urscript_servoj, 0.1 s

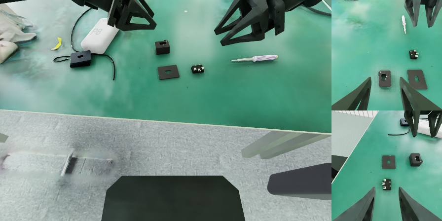R joints -102 45 111 -90 -80 55 14, 518 -98 99, -13 80 -59, 99 17 1, 36. L joints 95 -43 -102 90 88 -34 -23, 587 64 96, 13 -82 -55, -99 -16 1, 44. Torso joints 200. Base. Camera 218 25 292, 50 1 -86, 0 -100 -1
servoj([-1.7863, 0.7923, 1.9339, -1.5749, -1.4047, 0.9631, 0.2516]) # right
rq_move(162) # right
servoj([1.6496, -0.7435, -1.7800, 1.5627, 1.5323, -0.5938, -0.4004]) # left
rq_move(142) # left
set_torso([0.200])
set_base([0.000, 0.000, 0.0000])

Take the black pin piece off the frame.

halt
